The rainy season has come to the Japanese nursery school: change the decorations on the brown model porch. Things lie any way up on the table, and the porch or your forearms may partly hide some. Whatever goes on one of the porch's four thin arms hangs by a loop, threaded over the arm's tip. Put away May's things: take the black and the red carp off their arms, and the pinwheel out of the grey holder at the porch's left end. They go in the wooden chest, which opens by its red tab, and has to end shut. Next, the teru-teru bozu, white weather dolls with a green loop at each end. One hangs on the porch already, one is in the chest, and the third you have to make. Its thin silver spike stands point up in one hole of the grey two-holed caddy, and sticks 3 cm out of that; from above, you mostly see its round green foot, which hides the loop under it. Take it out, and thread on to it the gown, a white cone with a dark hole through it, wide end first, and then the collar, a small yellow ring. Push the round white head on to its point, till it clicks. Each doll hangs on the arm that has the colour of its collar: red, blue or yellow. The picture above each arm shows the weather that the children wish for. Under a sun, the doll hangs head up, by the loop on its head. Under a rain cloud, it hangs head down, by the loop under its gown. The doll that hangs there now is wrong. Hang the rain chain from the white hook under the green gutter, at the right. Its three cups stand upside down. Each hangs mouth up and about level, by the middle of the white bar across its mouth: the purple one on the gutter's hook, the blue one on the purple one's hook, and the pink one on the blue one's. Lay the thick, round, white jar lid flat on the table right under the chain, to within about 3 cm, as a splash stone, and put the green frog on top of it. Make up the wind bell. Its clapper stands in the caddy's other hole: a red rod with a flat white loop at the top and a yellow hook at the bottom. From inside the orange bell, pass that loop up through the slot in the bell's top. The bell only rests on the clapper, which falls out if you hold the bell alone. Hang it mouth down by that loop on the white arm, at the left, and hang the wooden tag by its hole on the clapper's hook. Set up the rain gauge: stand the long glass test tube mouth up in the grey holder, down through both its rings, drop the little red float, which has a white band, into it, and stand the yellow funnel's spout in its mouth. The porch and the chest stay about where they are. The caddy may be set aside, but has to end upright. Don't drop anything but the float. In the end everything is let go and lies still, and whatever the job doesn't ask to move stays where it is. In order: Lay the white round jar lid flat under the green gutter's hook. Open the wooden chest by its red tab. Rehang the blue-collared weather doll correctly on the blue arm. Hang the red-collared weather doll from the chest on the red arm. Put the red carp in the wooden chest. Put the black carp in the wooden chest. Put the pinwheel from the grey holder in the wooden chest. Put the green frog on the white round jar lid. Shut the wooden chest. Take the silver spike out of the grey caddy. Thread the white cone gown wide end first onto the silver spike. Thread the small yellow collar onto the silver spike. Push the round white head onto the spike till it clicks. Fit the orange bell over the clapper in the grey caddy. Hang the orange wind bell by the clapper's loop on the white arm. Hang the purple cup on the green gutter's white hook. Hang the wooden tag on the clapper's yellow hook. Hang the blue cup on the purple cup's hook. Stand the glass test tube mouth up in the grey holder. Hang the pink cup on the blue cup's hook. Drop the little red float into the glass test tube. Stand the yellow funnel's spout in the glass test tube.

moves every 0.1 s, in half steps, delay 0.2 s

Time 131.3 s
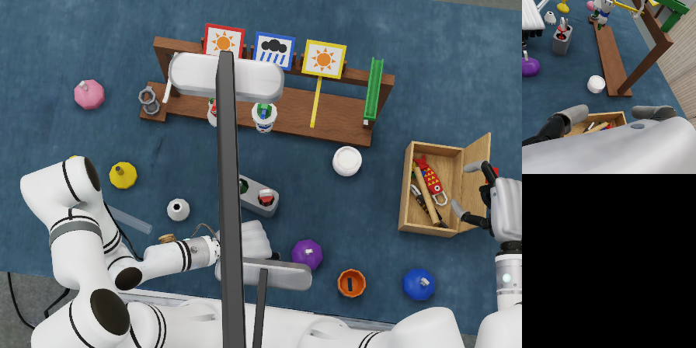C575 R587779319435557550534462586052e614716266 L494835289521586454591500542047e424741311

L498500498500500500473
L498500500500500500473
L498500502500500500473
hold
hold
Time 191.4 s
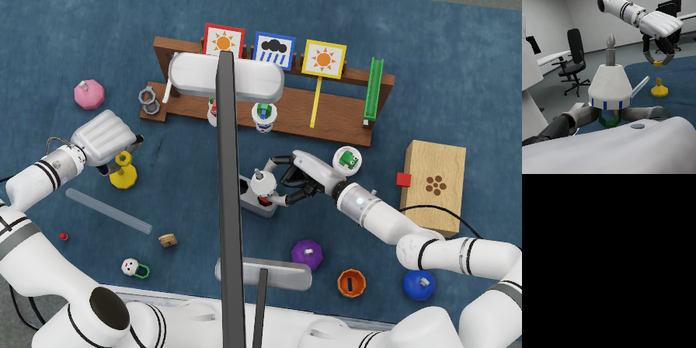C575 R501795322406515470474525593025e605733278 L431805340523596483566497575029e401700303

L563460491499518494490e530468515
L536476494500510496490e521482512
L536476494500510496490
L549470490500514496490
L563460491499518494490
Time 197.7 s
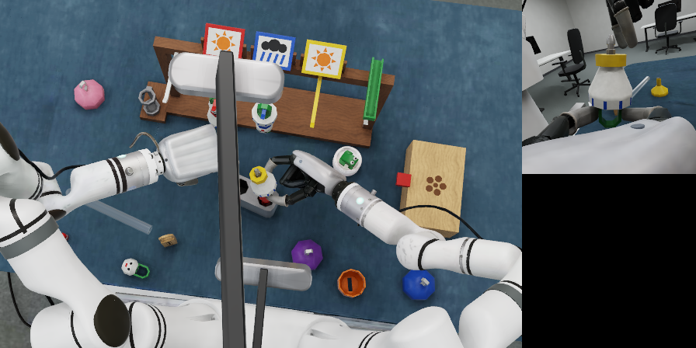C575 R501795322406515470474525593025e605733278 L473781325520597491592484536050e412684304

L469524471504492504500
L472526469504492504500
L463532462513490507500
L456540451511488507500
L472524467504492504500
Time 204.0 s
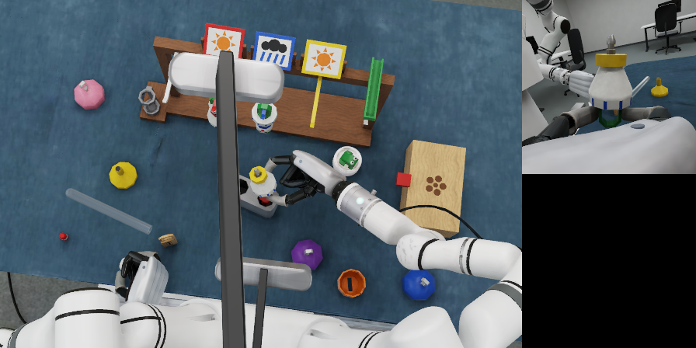C575 R501795322406515470474525593025e605733278 L432825291453578541565499576034e396756249

L537458526478512470490
L537462528478512470490
L539462528479512472490
L539464528479512472490
L539464528479512472490
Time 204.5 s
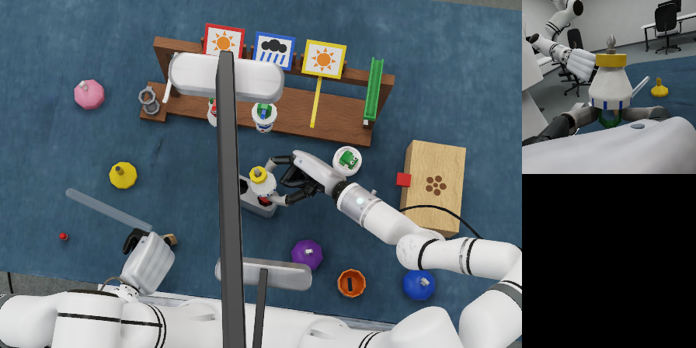C575 R501795322406515470474525593025e605733278 L442813297479593529571494570034e387741266

L539464528479512472490
L539464528479512472490
L538466530481512474490
L538466530481512474490
L540464530481512474490e536426566
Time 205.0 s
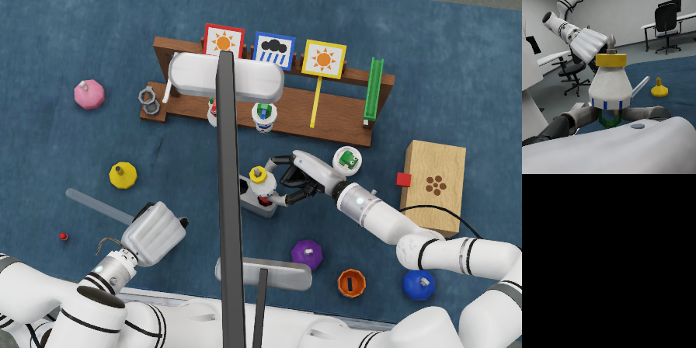C575 R501795322406515470474525593025e605733278 L453804304509599509575488565034e388724285

L540464530481514474490e539430558
L538466530481514474490
L536466532483514476490
L538464530483514474490
L536464530483514474490
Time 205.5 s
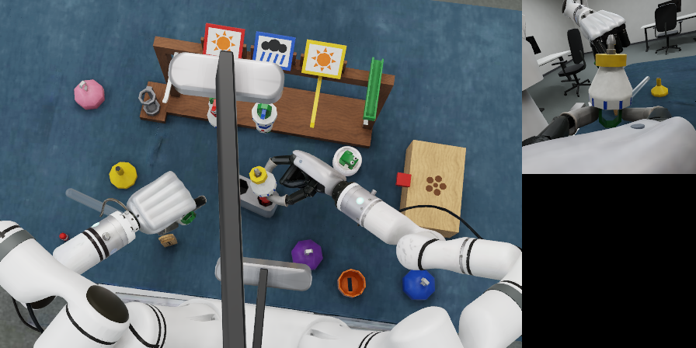C575 R501795322406515470474525593025e605733278 L464795311535592486576480561034e396708299

L536464530483512474490
L538462532483512474490
L540462530483514474490
L540462530483514474490
L539462528481514472490
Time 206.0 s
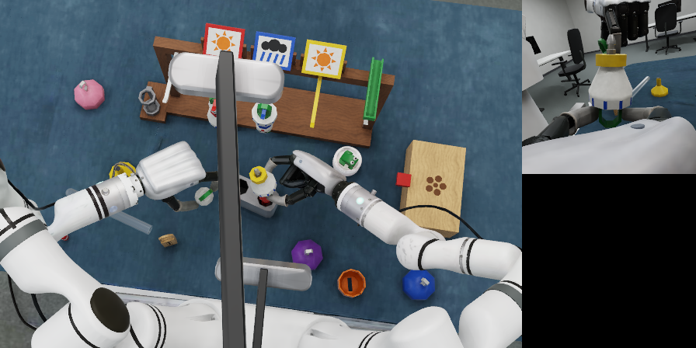C575 R501795322406515470474525593025e605733278 L474785318555575464576472559034e404703306

L539462528483514472490
L537462528483512472490
L537460528481512472490
L537460528481514472490
L538462530481514472490
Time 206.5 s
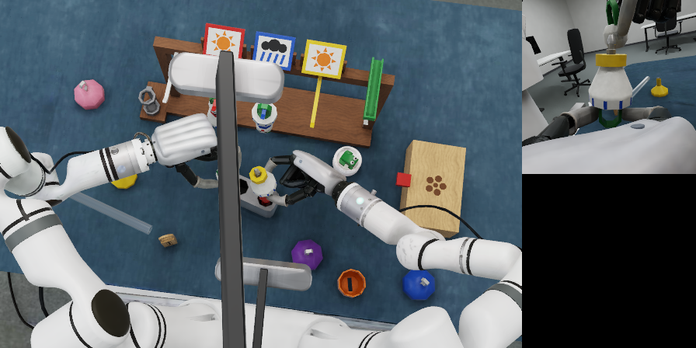C575 R501795322406515470474525593025e605733278 L484775325567549445574464558034e410707311

L522480518490508485490
L507496505
hold
hold
L509498495502500498490
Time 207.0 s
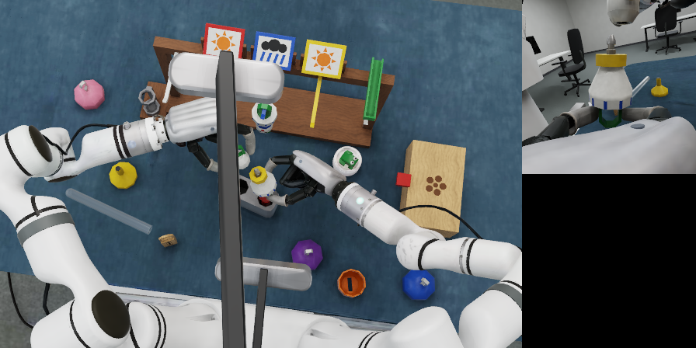C575 R501795322406515470474525593025e605733278 L488770329569536437572461557034e414713313

L519500492504500496490
L515500494
L514500496
L514500496502498498490
L513498494
L511500495
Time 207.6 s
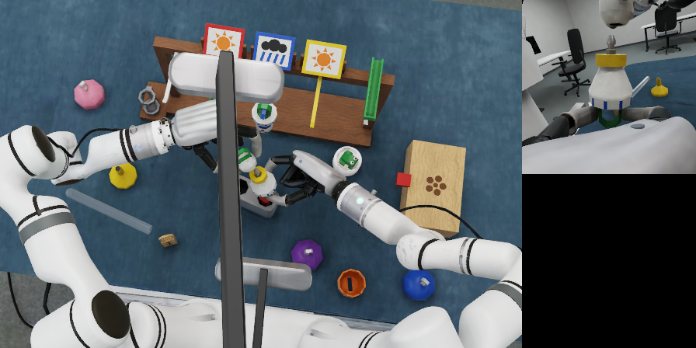C575 R501795322406515470474525593025e605733278 L492770328570536438571457556034e414714314

L508506497
L506510497
L502508500
hold
hold
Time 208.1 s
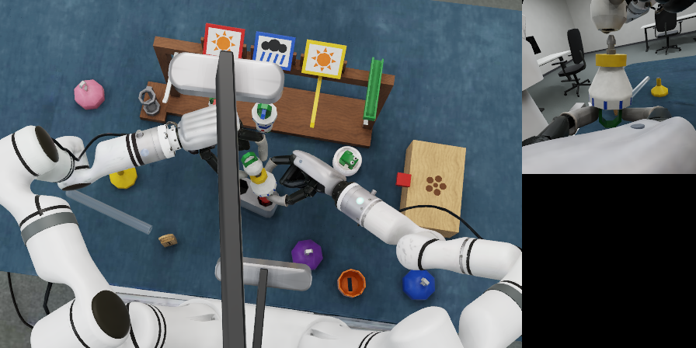C575 R501795322406515470474525593025e605733278 L494771326570535438571457556034e415715314

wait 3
L502506500
L502510500
L502512498
L504512498
L504512498
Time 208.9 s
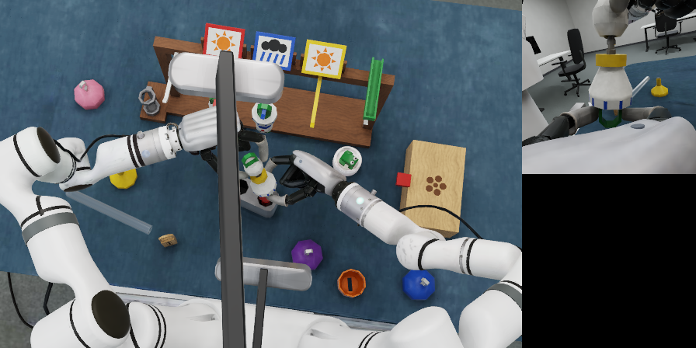C575 R501795322406515470474525593025e605733278 L494773327570535438571457556034e415717314

L502510498
L502512498
L504514498
L504514496
L502512496
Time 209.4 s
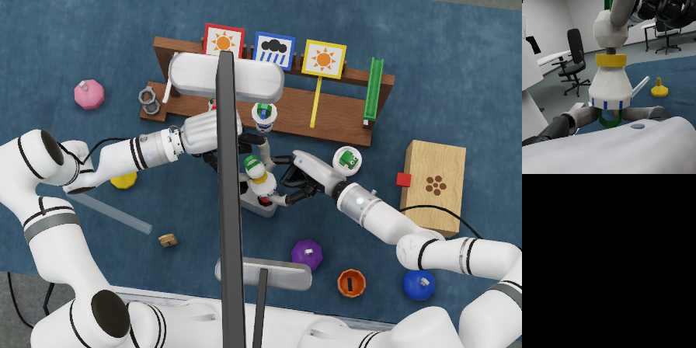C575 R501795322406515470474525593025e605733278 L495775326570535438571457556034e416720314

L502514496
L502518496
R498496500 L499520494
R498496500 L497522492
R498494500 L497524492
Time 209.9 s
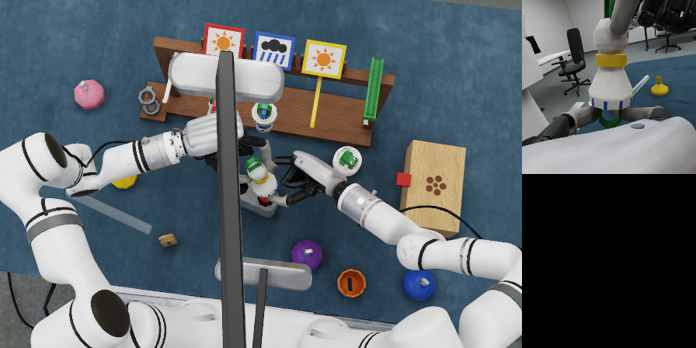C575 R501796322406515470474525593025e605733278 L496777326571534439570456556034e416722314

R496494502 L497522494
R496494502 L500500500500500500490
R496494502
R496494500 L500504498
L500506496
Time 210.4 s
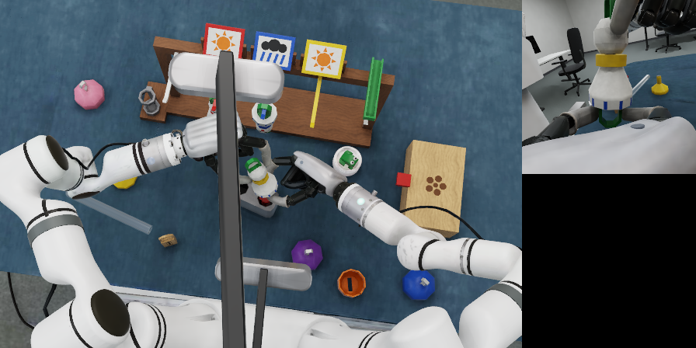C575 R501796322406515470474525593025e605733278 L496776326572533439569454556034e416724313

L500508496
L500508496
L500508496
L498504498
L498498498
hold
L500504498
R502504498 L500506498500502502520
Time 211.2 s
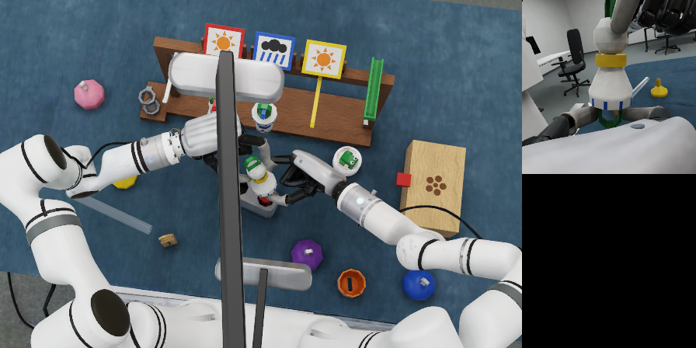C575 R501795322406514470474524593025e605733278 L495775326572533439569454557034e415723313

R502504498 L500506498500502502520
R502504500 L500506498500500502516
R504508500 L500500498500500500505
R504506500 L500500498
R504504500
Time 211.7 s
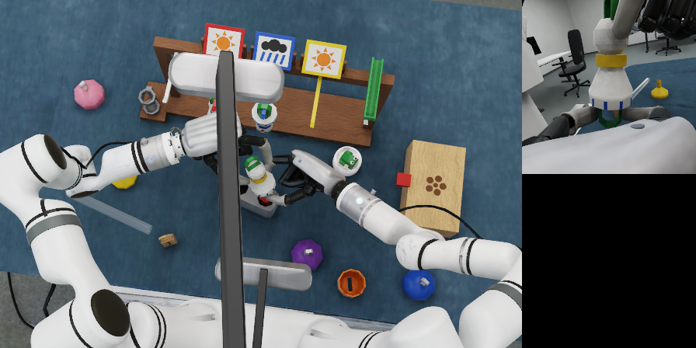C575 R500795322406514470474524593025e604733278 L495776326572533439569455556044e416723313

R502504500
R502504500
hold
hold
hold
R513500511504510504490 L478490519
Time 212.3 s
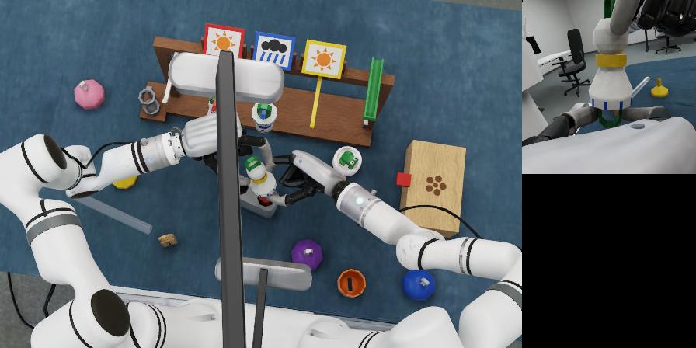C575 R501795322406515470474524593025e605735276 L495776326572533439569455556044e415723313

R527500521509520509490 L456480537
R520500520507518507490 L463484532
R521508524509518507490 L457494507507488507514
R527514527513524511490 L439496493510476513514
R534518530515528510490 L427500494508468515508
R534514530513528511490 L427504498508468515500
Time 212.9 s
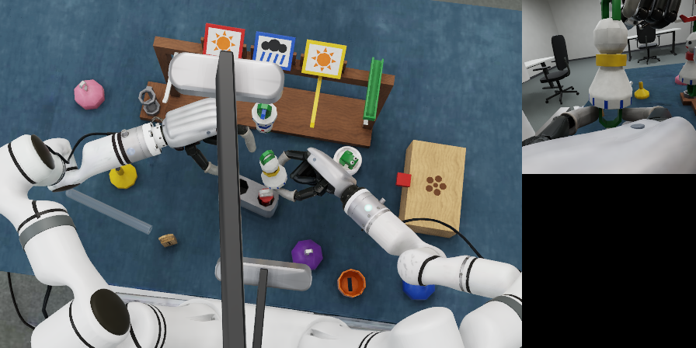C575 R508797328401510488490516598025e605743268 L484774330575539446567455560053e410718310

R531514529513526511490 L428506504508468513500
R531514529513526511490 L429506512510468513500
R518508516509516505490 L451504512505480507500
R520508516509516505490 L451502508505480507500
R527508523511522509490 L437504509510474513500
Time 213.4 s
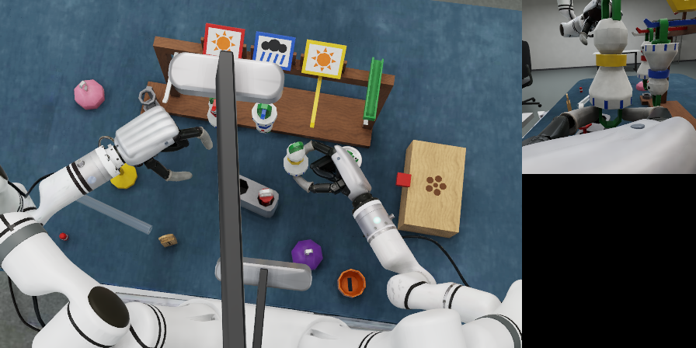C575 R516801334401502511511506599025e600754258 L467775331580552470555457572054e398711302

R520508518509516507490 L450502506505480509500
R505500506504506504490 L452502504505480509500
L438502503510472513500
L450502502505478507500
L450500504505480507500e488500485
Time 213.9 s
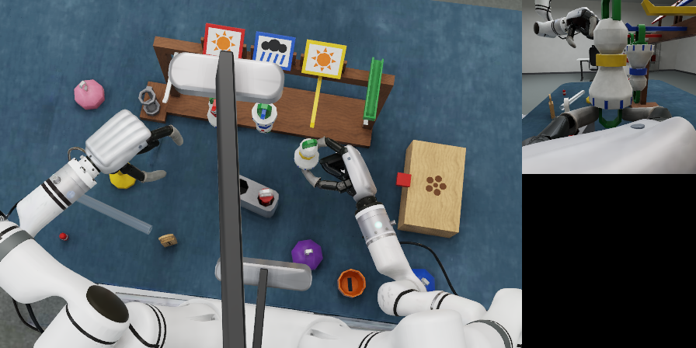C575 R520803338402497521521501598025e596759256 L453777332578562491544456578054e393709296

L436502507510476513500
L446502504505480509500
L450502504505480507500
L444500504507478509500
L446500504507478509500
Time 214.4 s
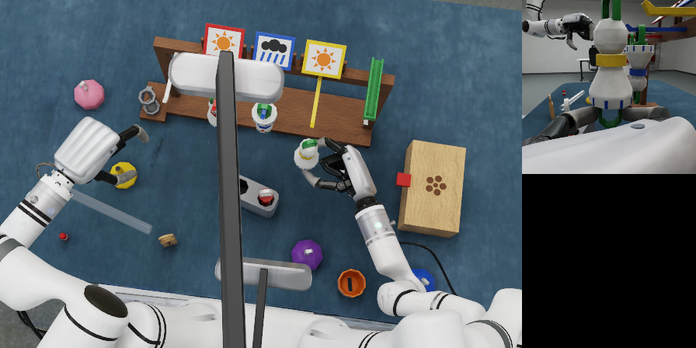C575 R519802338402496521521501598025e596759256 L440777333572568508534455583054e389708291

L470500503505488506500
L476500501502490504500
L472498501505490506500
L472498501504490504500
L476498503502492504500
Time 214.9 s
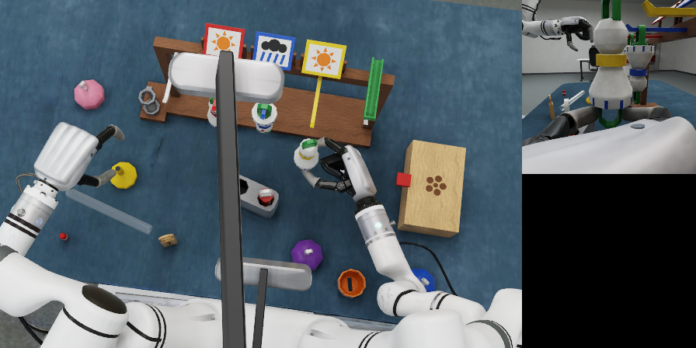C575 R519802338402496521521501598025e596759256 L431778333567572520526453584054e387709287

L482500502502492504500
L484500502502494504500
L486500502502494502500
L486500502502494502500
L486500502502494502500
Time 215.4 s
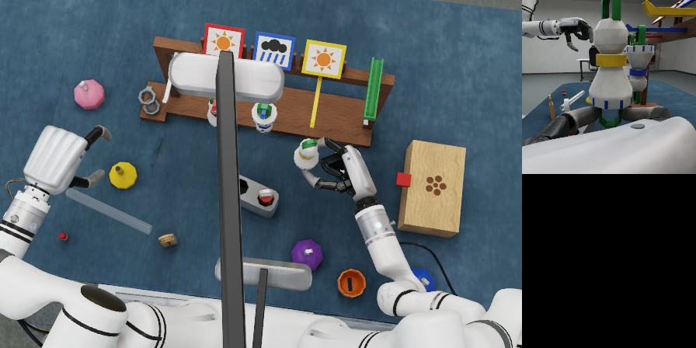C575 R519802338402496521521501598025e596759256 L426778333563573525522452585054e385710285

L490498501
L496498500
L498500502
hold
hold
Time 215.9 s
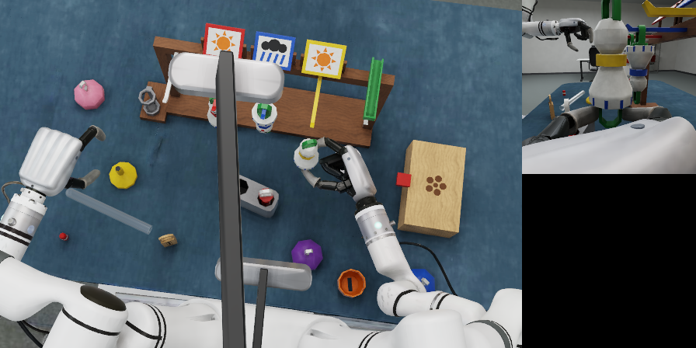C575 R519802338402496521521501598025e595760255 L424778333562574527521451585054e385710284

R502500516500512500490
R503500530498524500490
R504496536496528504490
R506496536498530504490
R506498536498518504490
R505500530498506504490
R509502525
